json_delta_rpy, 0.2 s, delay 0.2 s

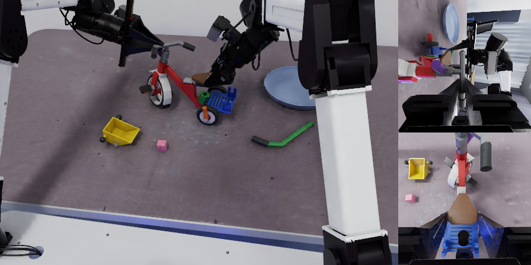R 449 -27 103, 5 66 -75, 99 -11 -3, 50. L 444 95 183, -4 -96 -27, 0 -27 96, 10. Camera -250 -122 550, 74 13 -66, 17 -99 -1

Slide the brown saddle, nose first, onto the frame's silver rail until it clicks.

{"right": {"position": {"x": 0.0, "y": 0.4, "z": 0.1}, "grip": 0.41}, "left": {"position": {"x": -0.8, "y": -1.2, "z": -0.1}, "rotation": {"roll": -0.1, "pitch": 0.1, "yaw": -0.2}, "grip": 0.00}}
